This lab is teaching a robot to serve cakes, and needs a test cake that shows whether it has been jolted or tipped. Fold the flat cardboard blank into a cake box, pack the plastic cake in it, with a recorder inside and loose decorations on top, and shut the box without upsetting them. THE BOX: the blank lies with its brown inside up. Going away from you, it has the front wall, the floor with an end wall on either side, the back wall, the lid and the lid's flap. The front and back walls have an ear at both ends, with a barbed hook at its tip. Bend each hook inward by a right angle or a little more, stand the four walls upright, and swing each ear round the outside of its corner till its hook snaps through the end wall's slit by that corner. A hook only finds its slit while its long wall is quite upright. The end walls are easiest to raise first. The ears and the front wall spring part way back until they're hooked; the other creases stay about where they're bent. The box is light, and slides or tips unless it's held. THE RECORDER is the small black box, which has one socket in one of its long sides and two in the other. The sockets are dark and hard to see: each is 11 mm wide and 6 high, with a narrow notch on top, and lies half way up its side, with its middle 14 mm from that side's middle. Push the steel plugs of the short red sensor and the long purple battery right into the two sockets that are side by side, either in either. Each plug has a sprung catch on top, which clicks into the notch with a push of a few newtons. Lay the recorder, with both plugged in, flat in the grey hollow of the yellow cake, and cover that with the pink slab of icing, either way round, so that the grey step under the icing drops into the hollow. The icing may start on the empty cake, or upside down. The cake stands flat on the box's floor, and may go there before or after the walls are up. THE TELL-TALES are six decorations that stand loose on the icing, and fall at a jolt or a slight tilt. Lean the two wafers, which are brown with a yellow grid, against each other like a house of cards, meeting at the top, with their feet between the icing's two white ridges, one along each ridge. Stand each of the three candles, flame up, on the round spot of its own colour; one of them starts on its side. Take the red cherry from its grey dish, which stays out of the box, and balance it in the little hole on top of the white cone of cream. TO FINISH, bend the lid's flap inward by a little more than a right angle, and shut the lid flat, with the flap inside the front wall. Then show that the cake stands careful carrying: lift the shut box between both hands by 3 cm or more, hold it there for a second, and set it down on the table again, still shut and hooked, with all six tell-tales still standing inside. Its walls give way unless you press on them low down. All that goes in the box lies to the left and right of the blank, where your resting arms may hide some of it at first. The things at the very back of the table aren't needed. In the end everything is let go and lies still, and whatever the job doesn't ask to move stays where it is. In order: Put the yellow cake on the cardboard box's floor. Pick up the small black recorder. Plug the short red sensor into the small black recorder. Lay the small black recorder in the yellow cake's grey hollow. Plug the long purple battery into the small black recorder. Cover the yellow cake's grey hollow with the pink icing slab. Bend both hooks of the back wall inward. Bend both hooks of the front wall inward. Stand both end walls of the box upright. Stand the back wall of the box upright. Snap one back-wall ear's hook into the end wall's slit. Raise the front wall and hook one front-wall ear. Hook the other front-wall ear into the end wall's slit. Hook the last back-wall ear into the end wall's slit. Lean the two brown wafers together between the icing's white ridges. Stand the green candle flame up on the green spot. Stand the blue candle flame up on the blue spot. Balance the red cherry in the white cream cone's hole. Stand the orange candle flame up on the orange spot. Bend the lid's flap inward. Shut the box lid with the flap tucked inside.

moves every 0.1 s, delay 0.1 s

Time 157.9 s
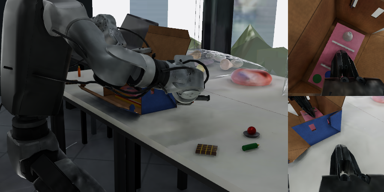C516 R523563479493548588600503506000e487533418 L498576517548583472454497411000e440533549

R481504471504507499500 L489514500501501507500
R488498484504505498500 L489514500501501506500
R485498488504505498500 L489514500501501506500
R478502486504506498500 L489514500502501506500
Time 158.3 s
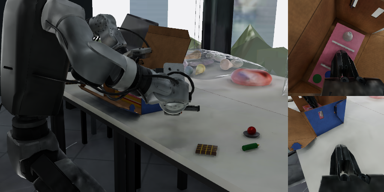C516 R517566470500546589600502499000e478530412 L498576517548584472454497411000e440533549

R470507480503507499500 L489514500502501506500
R481501490503504498500 L489514500502501506500
R477502495503505498500 L489514500502501506500
R471505496503506499500 L489515500502500507500
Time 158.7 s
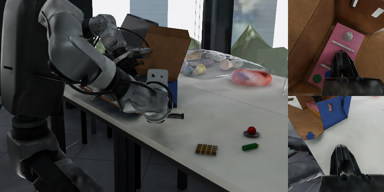C516 R509568464507544589600501491000e470527407 L498576517548583472454497411000e440533549

R465508494503506500500 L489515500502500507500
R473505497503505499500 L489514500501501506500
R477503502502504499500 L489514500501501506500
R479504504501504501500 L489514500501501506500
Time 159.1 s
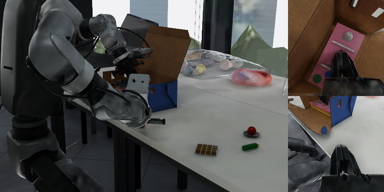C516 R499570461514542590599499485000e463527405 L498576517548584473454497411000e440533549

R480504505502503502500 L489514500502501507500
R482504504502502502500e484504500 L489514500502501506500
R484504503501502502500 L489514500502501506500
R485503502 L489514500501501506500
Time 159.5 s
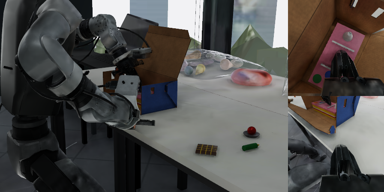C516 R494571462518540590598499481000e458527405 L498576517548583473454497411000e440533549

R486504502500502502500 L489514500501501507500
R486504502501503503500 L489514500502501507500
R486504503501502503500 L489514500502501506500
R488503502501501503500 L489514500502501506500
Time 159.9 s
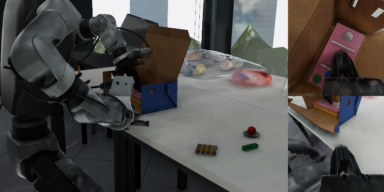C516 R492572463520541589598498479000e456528405 L498576517548583472454497411000e440533549

R490502502 L489514499501501506500
R492502501501501503500 L489514500502500506500
R492502501501501503500 L489514500502500506500
R492502501501501503500 L489514500501501506500
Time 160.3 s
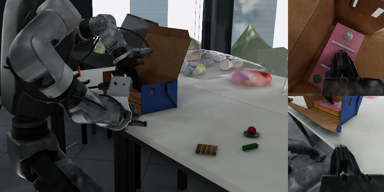C516 R491572463520540589598498479000e455528405 L498576517548583473454497411000e440533549

R492502501501501503500 L489514500501501507500
R492502501501501503500 L489514500501501507500
R492502501501500503500 L489514500501501507500
R492502501500500503500 L489514500502501506500
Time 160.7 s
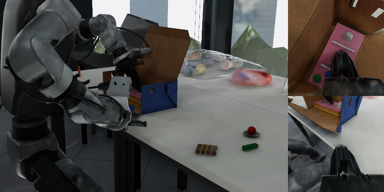C516 R491572463520540589598498479000e455528405 L498576517548583472454497411000e440533549

R492502501500500503500 L489514500502501506500
R493502501500501503500 L489514500502501506500
R493503500500501503500 L489514500502501506500
R493503500500500503500 L489514500502501506500
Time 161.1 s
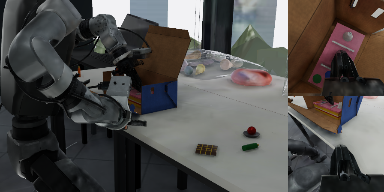C516 R491572463520540589598498479000e455528405 L498576517548583472454497411000e440533549

R493503500500500503500 L489514500502501507500
R493503500500500503500 L489515500502500507500
R493502500500501503500 L488515500502501507500
R493503500500501503500 L489514500501501506500
R493502500500500503500 L489514500501501506500
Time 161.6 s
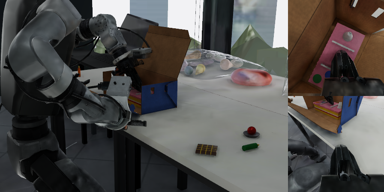C516 R491572463520540589598498479000e455528405 L498576517548584473454497411000e440533549

R493502500500500503500 L489514500501501506500
R493503500500500503500 L489514500502501506500
R494502500501501503500 L489514500502501506500
R494502500501501503500 L489514500502500506500
R494502500500501503500 L489514500502500507500
R494503500500501503500 L489514500502501507500
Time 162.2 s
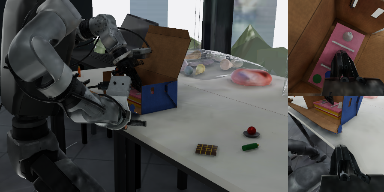C516 R491572463520540589598498479000e455528405 L498576517548583473454497411000e440533549

R494503500501500503500 L488514500501501507500
R493502500501500503500 L489514500501501506500
R494502500500501503500 L489514500501501506500
R493502500500501503500 L489514500501501506500
